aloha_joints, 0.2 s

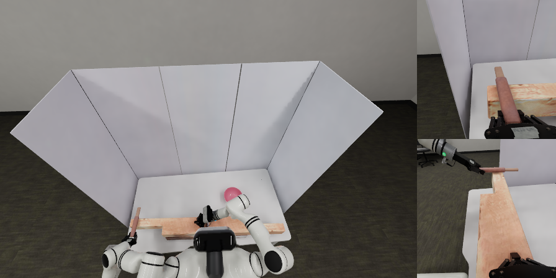R joints 99 110 128 -70 -76 48 -163, 281 94 157, 1 72 -70, 100 -2 0, 0. L joints -18 -77 -122 56 53 -93 161, 225 508 158, 84 -2 -54, -3 -100 0, 30. Camera -77 34 1421, 66 -4 -75, -5 -100 1
[-0.306, -1.347, -2.131, 0.986, 0.928, -1.620, 2.816, 0.47, 1.725, 1.916, 2.238, -1.222, -1.333, 0.835, -2.845, 0.00]

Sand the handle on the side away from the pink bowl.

[-0.276, -1.343, -2.126, 0.900, 0.934, -1.596, 2.757, 0.00, 1.729, 1.918, 2.234, -1.225, -1.333, 0.825, -2.843, 0.00]
